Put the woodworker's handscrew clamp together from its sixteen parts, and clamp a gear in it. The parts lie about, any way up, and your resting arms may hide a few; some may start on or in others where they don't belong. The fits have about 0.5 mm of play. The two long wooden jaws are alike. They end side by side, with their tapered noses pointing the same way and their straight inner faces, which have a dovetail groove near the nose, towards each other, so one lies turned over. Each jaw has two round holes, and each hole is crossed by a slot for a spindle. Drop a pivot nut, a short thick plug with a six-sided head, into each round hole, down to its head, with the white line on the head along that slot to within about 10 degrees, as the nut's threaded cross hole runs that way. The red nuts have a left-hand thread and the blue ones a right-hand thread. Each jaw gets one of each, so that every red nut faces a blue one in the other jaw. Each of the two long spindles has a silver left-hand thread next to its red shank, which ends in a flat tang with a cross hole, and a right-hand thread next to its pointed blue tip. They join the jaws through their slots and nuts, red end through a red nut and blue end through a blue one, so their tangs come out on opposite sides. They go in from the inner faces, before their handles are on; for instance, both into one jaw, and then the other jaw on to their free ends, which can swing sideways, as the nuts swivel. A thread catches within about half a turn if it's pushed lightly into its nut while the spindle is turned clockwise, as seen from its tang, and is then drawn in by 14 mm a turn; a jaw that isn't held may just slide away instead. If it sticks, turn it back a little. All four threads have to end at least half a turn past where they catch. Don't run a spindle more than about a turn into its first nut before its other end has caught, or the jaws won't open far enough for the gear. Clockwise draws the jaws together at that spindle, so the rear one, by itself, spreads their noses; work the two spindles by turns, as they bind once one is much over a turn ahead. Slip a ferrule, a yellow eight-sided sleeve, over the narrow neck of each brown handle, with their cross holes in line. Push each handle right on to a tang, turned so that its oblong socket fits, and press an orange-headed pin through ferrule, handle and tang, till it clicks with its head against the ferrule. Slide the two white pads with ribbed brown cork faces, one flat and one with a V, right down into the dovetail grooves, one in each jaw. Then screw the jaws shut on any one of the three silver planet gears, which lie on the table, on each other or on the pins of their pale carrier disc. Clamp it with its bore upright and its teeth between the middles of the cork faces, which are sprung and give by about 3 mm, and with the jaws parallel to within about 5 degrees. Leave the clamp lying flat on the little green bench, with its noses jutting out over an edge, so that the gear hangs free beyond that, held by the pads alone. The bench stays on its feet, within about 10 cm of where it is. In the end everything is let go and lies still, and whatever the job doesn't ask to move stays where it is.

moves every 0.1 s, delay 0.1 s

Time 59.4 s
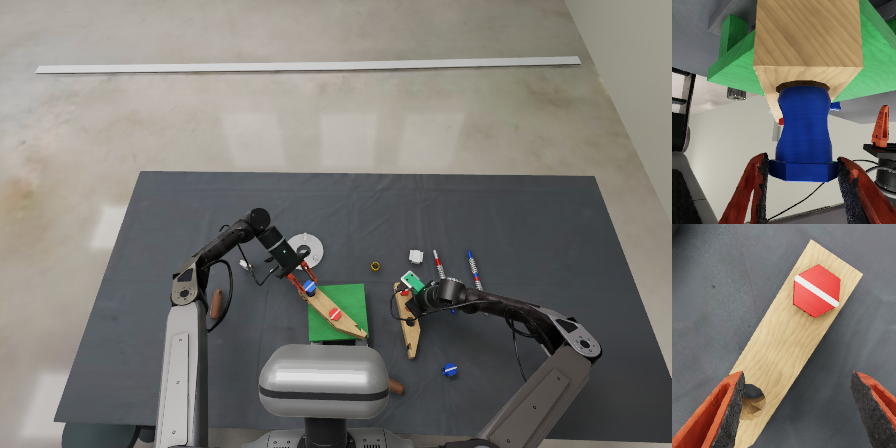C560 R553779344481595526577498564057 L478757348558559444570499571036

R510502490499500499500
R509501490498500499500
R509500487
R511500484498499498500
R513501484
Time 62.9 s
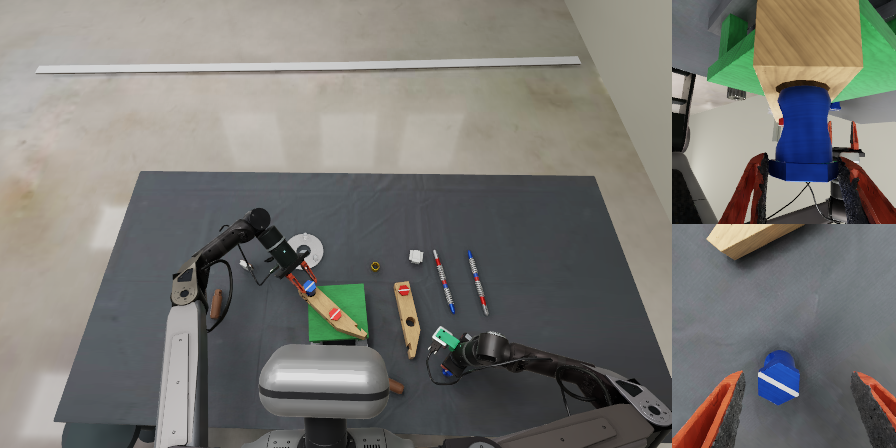C560 R574779304486598514567499574057 L478757348558559444570499571036

R505500492499499499500
R505500493
R504500494
R504500494
R504500495
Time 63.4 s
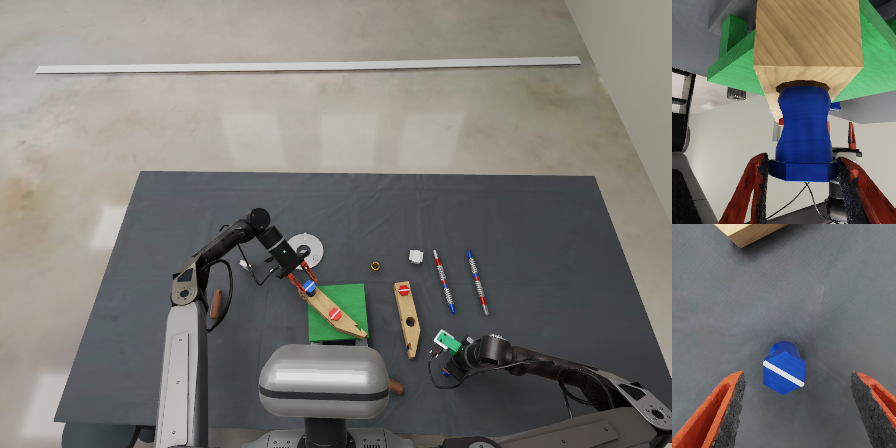C560 R575779301486598513566500575057 L478757348558559444570499571036

R504500495
R503500495
R503499495
R503499496
R503500496499500500500
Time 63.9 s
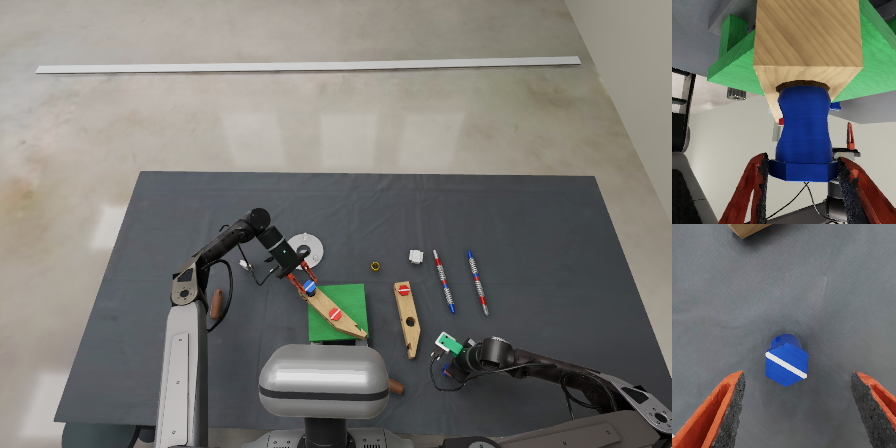C560 R576779300486598513566500575057 L478757348558559444570499571036

R502500496
R503500495
R503500495
R503500495499500499500
R502500495
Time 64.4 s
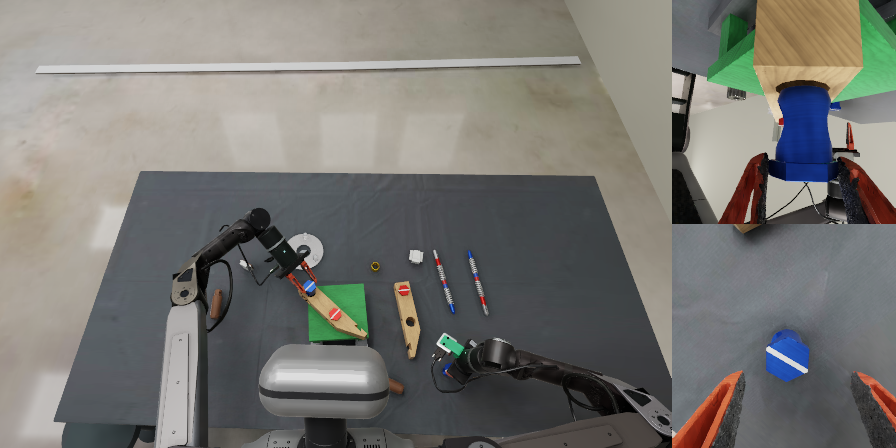C560 R577779299486598512566500575057 L478757348558559444570499571036

R502500496
R502500496
R502500497
R502500497
R502500497
R502500497
R502500498
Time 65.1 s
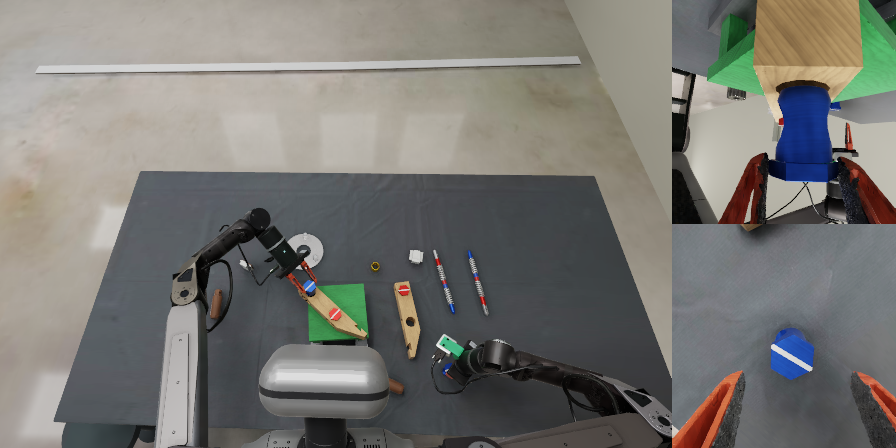C560 R576778298486598512566500575057 L478757348558559444570499571036

hold
hold
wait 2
R500506500500501500491 L500501499
R499512499500503500491 L500502499
R498516499500504501495 L500503499
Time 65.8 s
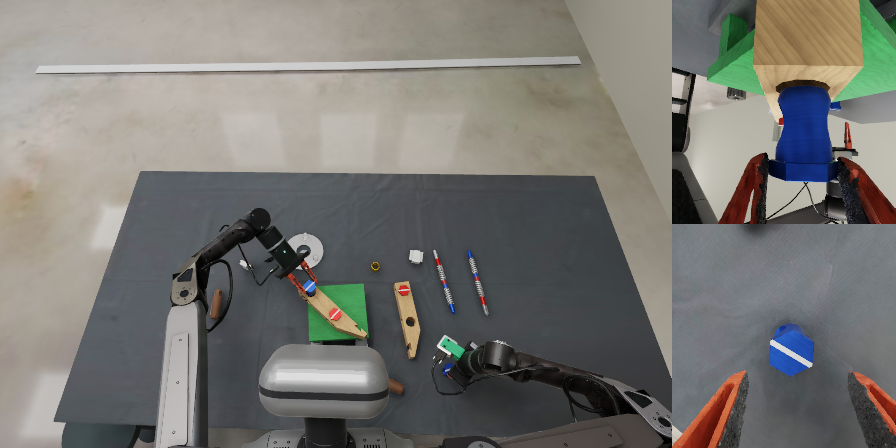C560 R577780298487598512567499575052 L478757348558559444570499571036

R497514499 L500504499
R496514500 L500504499
R495515502 L500505499
R495517502 L501505499
R495515502 L501505499
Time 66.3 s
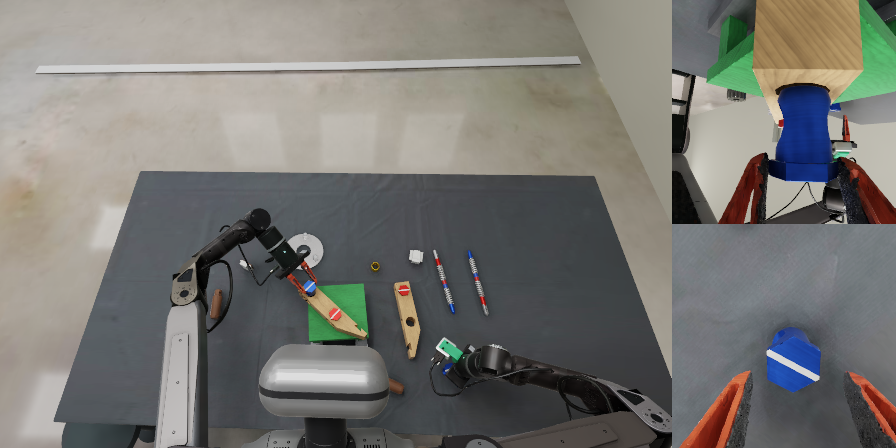C560 R577786298488598513569499573049 L478758348558559444570499571036

R495513501 L500505499
R495512502 L500506498
R495508502 L500505499
R496504502 L500504499
R497502502500500500460 L500503500
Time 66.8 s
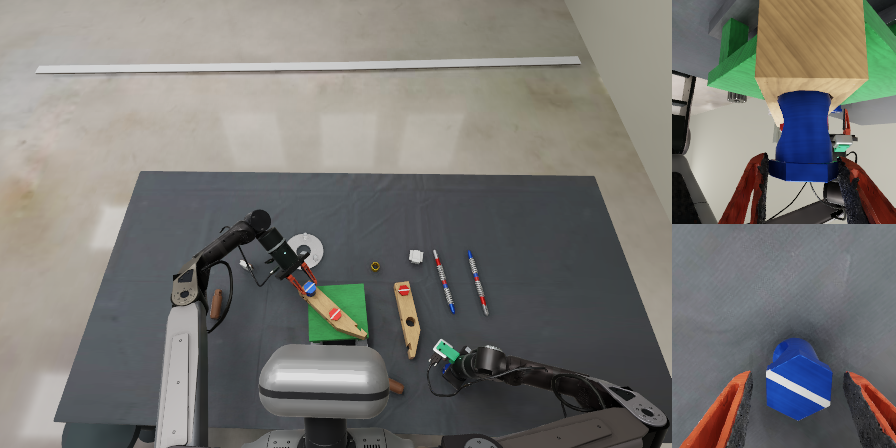C560 R577791298488599512569500573049 L478759348558559444570499571036

R497501502500500500460 L500503499
R497501502500500501466 L501503499
R497501502500500501469 L501502499
R498501502500500500469 L501502499
R498501502500500500469
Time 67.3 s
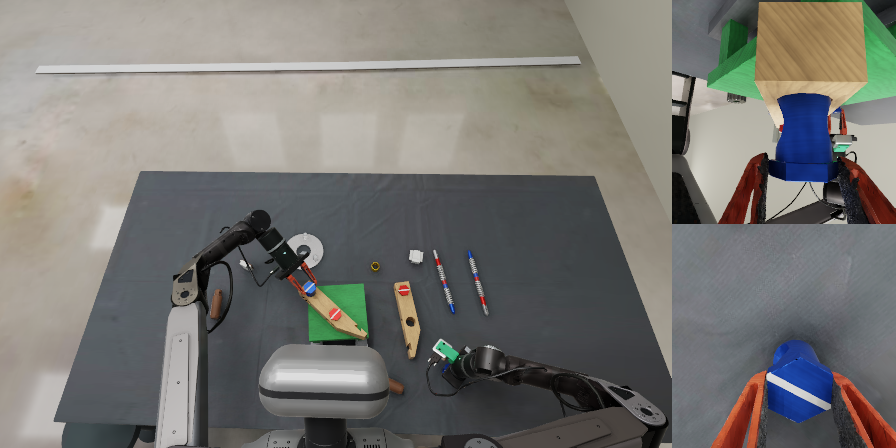C560 R576791298488599512569500573032 L478759348558559444570499571036

R498501502
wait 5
R499495500
R499489501
R499484500
R500481502
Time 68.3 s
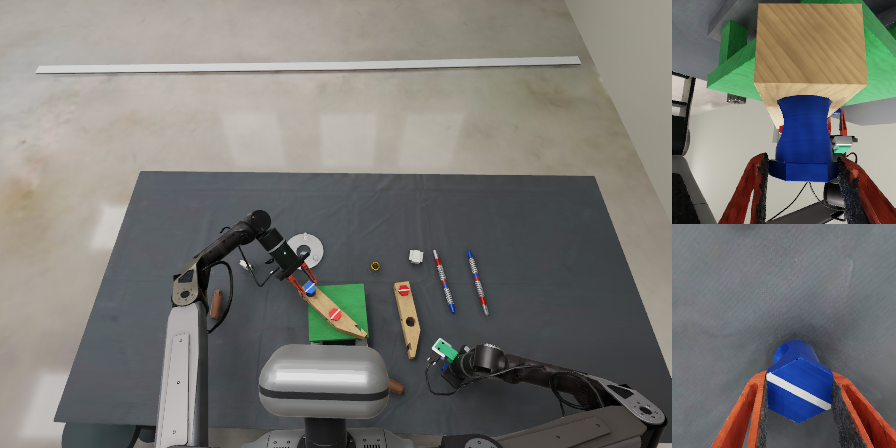C560 R575790298487599511569501572032 L478759348558559444570499571036

R501486501
R501487504
R498486506
R495484508501501500490
R494484509
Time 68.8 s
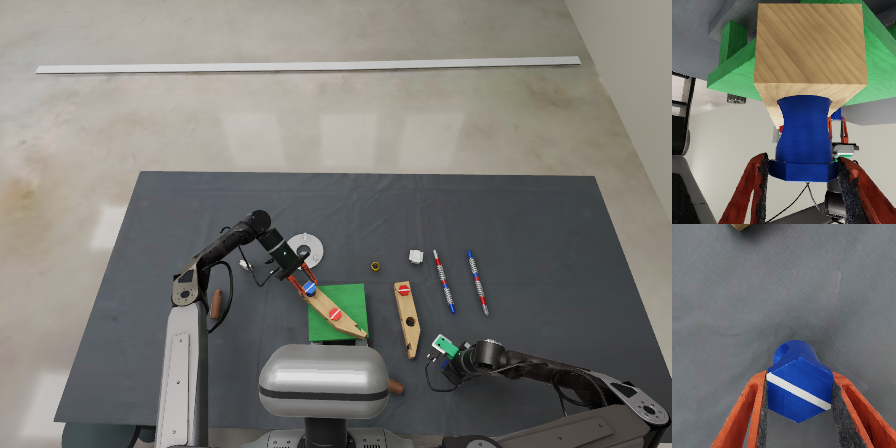C560 R575784299488599511569501572032 L478759348558559444570499571036

R492484509502501500490
R493484509
R493485508
R493487510
R492488511501501500490
